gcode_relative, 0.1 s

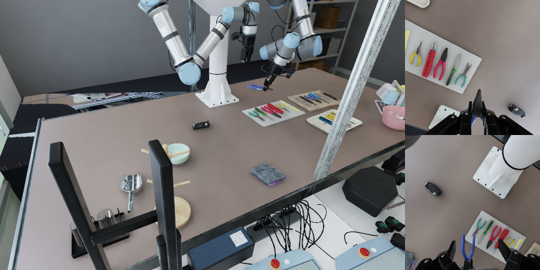R 323 0 361, 0 0 -100, -56 83 0, 88. L 460 62 246, -28 -14 -95, 46 -89 -1, 21. Camera 1445 -870 789, -74 38 -56, 45 89 0

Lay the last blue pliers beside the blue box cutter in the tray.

T1 G91 G1 X0.1 Y0.1 Z-0.5 A0.0 B0.0 C0.0 S87.2
T2 G91 G1 X21.2 Y16.7 Z-14.7 A0.3 B0.1 C-1.7 S0.0
